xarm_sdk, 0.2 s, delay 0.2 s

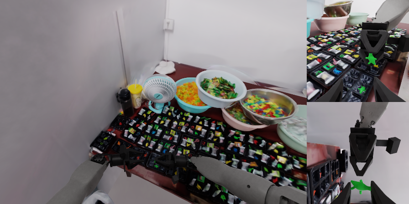R 504 36 116, 3 100 1, 1 -1 100, 26. L 519 116 119, 15 -99 -7, -99 -15 2, 40. Base. Camera 157 58 873, 72 0 -70, 0 -100 1
right.set_servo_cartesian([504.0, 35.5, 116.5, 89.5, -0.6, 178.2])
right.set_gripper_position(244)
left.set_servo_cartesian([518.5, 115.7, 118.7, 166.9, -86.0, -68.4])
left.set_gripper_position(381)
base.move(0.0, 0.0, 0.0)

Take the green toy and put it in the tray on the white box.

right.set_servo_cartesian([504.9, 36.4, 117.4, 89.6, -0.5, 178.3])
right.set_gripper_position(186)
left.set_servo_cartesian([511.9, 101.3, 117.3, 166.0, -88.0, -73.1])
left.set_gripper_position(384)
